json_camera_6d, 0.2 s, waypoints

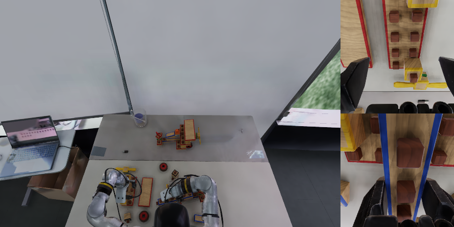R 60 459 974, 22 65 72, -23 -69 69, 31. L -237 403 975, 3 54 84, -100 0 3, 77. Camera 1086, -2 -65 -76
{"right": {"position": [0.060, 0.459, 0.974], "rotation": [-0.948, 0.319, 0.003, -0.229, -0.686, 0.690], "gripper": 0.031}, "left": {"position": [-0.237, 0.403, 0.975], "rotation": [-0.019, 0.841, -0.541, -1.000, -0.002, 0.032], "gripper": 0.077}}

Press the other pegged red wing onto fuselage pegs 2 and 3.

{"right": {"position": [0.059, 0.458, 0.979], "rotation": [-0.949, 0.316, 0.012, -0.225, -0.701, 0.676], "gripper": 0.000}, "left": {"position": [-0.237, 0.403, 0.975], "rotation": [-0.019, 0.841, -0.541, -1.000, -0.003, 0.031], "gripper": 0.078}}
